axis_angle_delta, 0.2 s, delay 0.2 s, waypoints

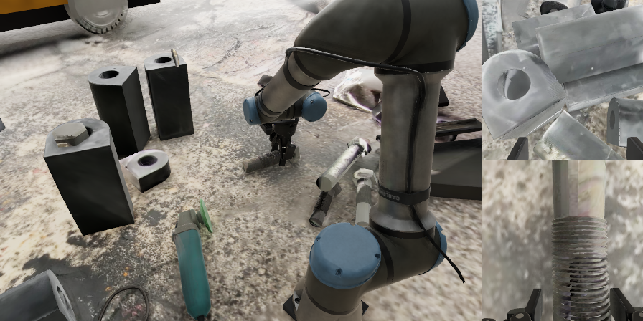R 421 -702 29, 5 11 -99, 92 -40 0, 63. L 368 455 415, 44 0 -90, 2 -100 1, 88. Camera -113 -16 713, 57 -54 -63, -69 -72 0

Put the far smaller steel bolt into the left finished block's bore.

right position: 0.0 0.1 -0.2; rotation: -0.43 -0.07 -0.90 0.7; gripper: 2.2
